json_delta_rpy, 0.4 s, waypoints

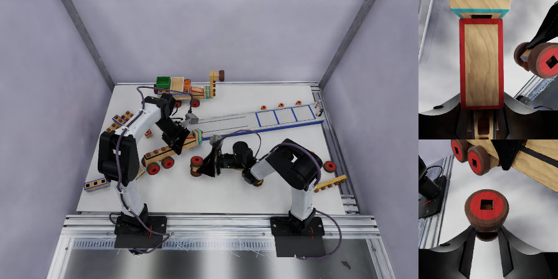R 219 74 80, 9 99 -14, 92 -14 -36, 31. L 291 170 102, -11 -41 -91, -74 -57 34, 31. Camera -173 15 960, 51 2 -86, 1 -100 -2

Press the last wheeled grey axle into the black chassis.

{"right": {"position": {"x": 24.7, "y": -29.7, "z": 51.3}, "rotation": {"roll": 6.9, "pitch": 23.4, "yaw": -6.0}, "grip": 0.00}, "left": {"position": {"x": -23.8, "y": -11.1, "z": 36.9}, "rotation": {"roll": -5.9, "pitch": 30.9, "yaw": 27.1}, "grip": 0.00}}
